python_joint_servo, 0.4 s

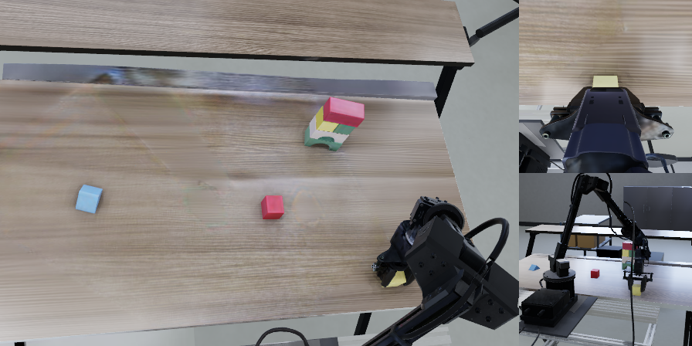R joints -45 21 28 -16 58 -35, 155 -210 24, -36 -1 -93, 1 -100 1, 28. Camera 5 250 798, 38 -29 -88, -13 -96 26
arm.servo_j([-0.781, 0.358, 0.484, -0.280, 1.012, -0.610])
arm.gripper.move(0.028)

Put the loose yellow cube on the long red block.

arm.servo_j([-0.628, 0.262, 0.353, -0.276, 1.227, -0.738])
arm.gripper.move(0.000)
